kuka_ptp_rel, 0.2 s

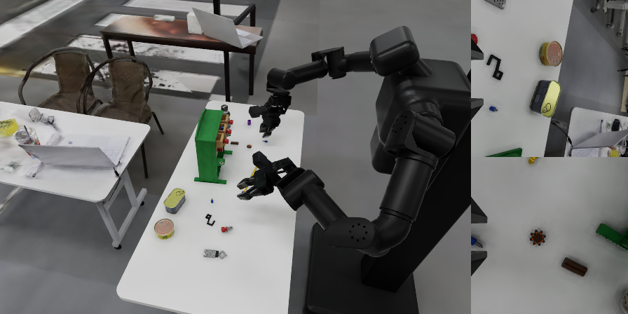R joints -54 -42 63 -90 -81 76 -30, 478 -230 84, 28 -3 -96, 56 -81 19, 28. L joints -22 53 -54 -118 81 5 67, 487 224 162, 80 17 -57, 25 -97 6, 39. Camera 330 950 1042, 17 -70 -69, -97 -24 0

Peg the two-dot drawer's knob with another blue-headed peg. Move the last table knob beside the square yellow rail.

R: PTP_REL {A1 -2.34, A2 -0.07, A3 3.45, A4 3.20, A5 3.52, A6 0.20, A7 9.21}
R: GRIP(27.3)
L: PTP_REL {A1 0.89, A2 -1.05, A3 2.17, A4 1.15, A5 1.28, A6 2.26, A7 0.12}
L: GRIP(40.2)
